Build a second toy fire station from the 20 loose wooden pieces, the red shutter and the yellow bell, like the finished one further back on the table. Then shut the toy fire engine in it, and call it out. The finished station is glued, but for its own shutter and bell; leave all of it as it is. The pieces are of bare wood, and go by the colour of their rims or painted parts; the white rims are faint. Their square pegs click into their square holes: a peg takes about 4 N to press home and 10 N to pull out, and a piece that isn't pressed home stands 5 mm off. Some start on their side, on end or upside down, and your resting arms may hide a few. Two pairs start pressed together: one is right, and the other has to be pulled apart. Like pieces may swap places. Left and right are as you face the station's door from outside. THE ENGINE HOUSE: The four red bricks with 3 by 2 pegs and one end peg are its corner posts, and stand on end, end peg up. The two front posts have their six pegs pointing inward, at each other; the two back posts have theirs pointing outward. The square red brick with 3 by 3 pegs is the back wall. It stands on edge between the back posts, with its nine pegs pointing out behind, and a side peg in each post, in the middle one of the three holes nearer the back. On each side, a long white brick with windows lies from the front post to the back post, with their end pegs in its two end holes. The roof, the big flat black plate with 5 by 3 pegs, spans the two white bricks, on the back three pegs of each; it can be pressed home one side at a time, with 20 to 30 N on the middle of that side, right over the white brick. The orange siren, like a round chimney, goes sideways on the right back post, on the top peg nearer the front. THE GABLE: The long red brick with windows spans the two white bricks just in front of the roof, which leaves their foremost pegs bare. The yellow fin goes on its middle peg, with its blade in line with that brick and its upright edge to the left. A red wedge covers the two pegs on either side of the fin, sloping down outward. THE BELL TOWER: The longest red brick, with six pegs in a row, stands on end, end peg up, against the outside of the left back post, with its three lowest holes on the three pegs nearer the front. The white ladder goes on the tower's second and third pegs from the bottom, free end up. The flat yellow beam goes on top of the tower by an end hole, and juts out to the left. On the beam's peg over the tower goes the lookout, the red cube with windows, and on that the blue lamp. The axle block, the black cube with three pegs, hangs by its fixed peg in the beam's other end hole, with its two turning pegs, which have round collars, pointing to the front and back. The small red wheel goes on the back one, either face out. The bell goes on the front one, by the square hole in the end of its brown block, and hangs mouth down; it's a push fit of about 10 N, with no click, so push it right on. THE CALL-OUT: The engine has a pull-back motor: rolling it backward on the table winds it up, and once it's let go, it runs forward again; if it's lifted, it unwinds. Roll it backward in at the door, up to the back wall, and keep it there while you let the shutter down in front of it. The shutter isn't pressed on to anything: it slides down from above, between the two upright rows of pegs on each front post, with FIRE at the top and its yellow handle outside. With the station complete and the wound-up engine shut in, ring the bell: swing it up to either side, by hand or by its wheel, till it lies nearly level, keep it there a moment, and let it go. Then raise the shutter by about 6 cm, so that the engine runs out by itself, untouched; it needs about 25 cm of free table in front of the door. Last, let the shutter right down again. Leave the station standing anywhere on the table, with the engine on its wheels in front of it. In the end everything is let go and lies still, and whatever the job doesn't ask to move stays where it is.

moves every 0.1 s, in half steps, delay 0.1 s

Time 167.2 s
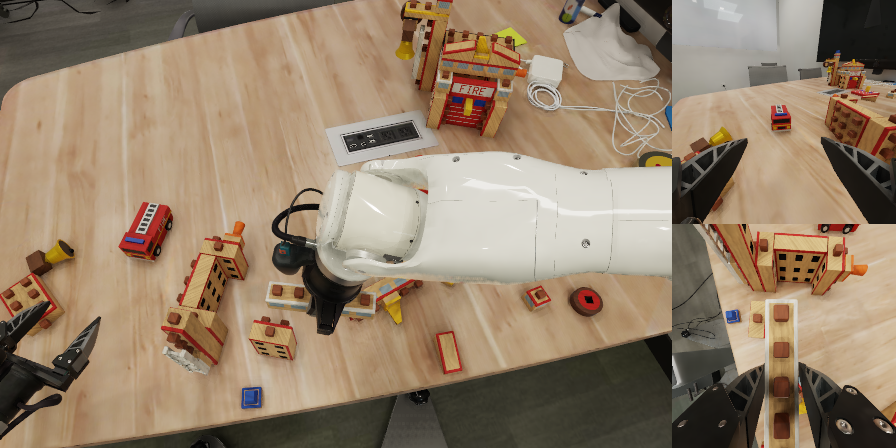C559 R490649307474597503512500599032e574558282 L392662306525526593596501474089e380588192

R384502530500506500490e380492529 L466538498499438498500
R389500527502506499490 L469538499499438498500
R405502486500506500490 L469536501500438498500e517558523
R419502450 L467536502500438498500e524568530
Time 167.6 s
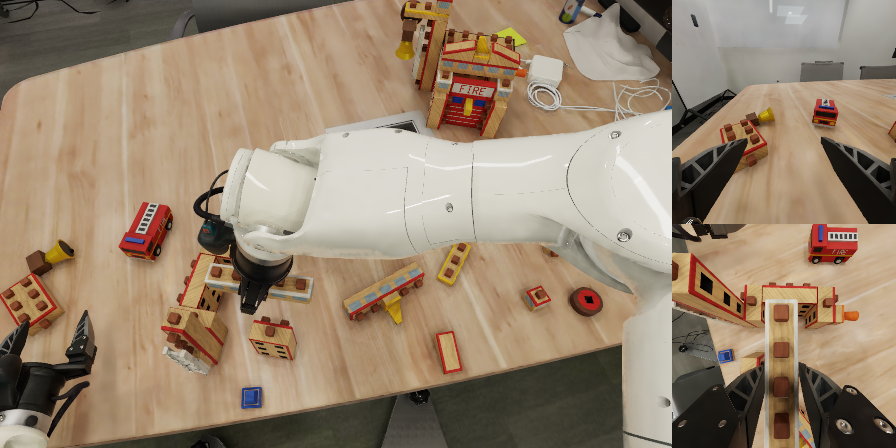C559 R467649312475597504517500599032e552558288 L382669306479526594598502521089e382594194

R445516446498502500490e447492498 L467532502501442496500
R465530459e451486497 L468528505500448498500
R491532486 L472524504500458500500
R499526496 L478518505502466500500
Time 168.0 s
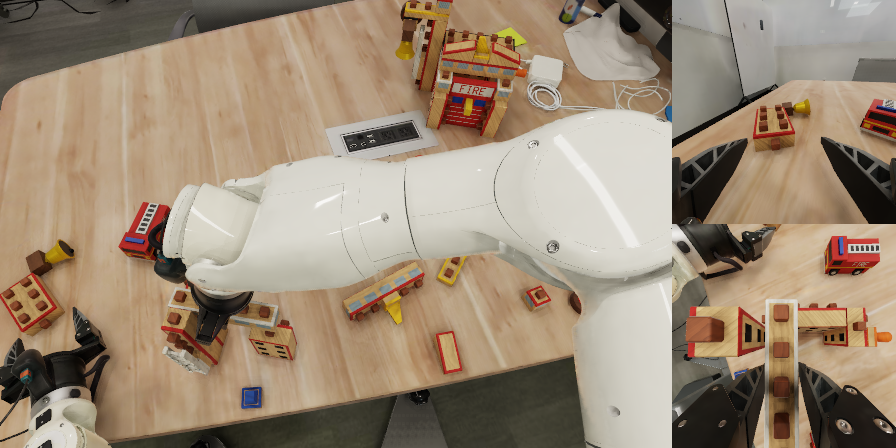C559 R456652303474597504519501598032e542557288 L374676305443526578581501559089e387606202

R500514500e483484494 L480508506502476500500
R500506502e481472491 L488504505502484499500
R502498507 L491500504500492500500
R503500505 L499498504
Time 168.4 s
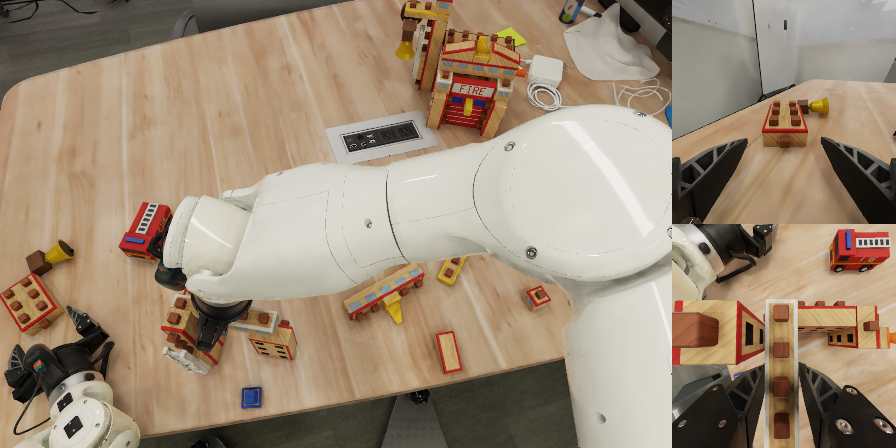C559 R456655302475597504518501598032e539555287 L371679306432526568571501571089e391611207

L499496504
L500496502
L500496502
L500496502
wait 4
R501502494
R502506490502500500490
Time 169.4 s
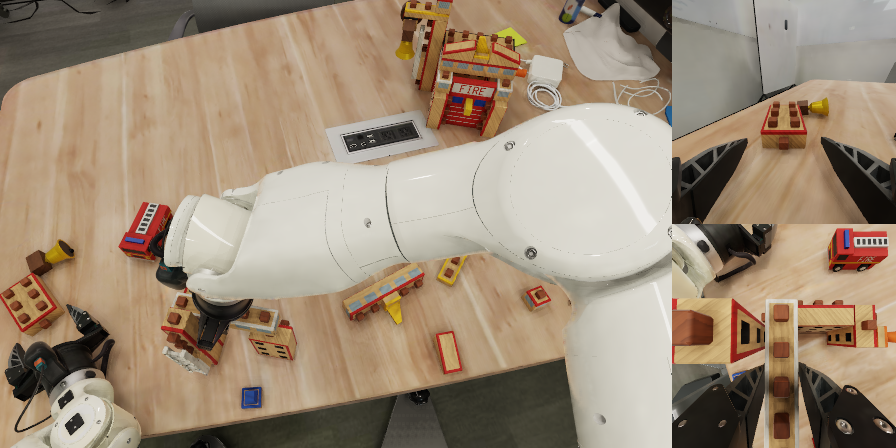C559 R456655302475597504519501598032e539555287 L371678306431526568570501571089e391612207

R504506491
R503504495501500504490e499482496
R502500499502502507490e503480495
R506500499
